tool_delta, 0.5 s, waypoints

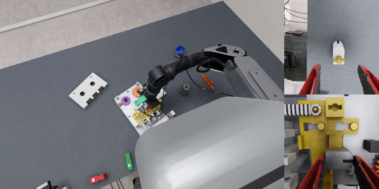R 18 676 216, -21 96 -16, -61 0 79, 33. L -361 708 -169, 0 100 0, -49 0 87, 43. Camera 773, 0 93 38, 100 0 0

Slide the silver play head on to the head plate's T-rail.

R503499501500500500467 L500500500500500500501
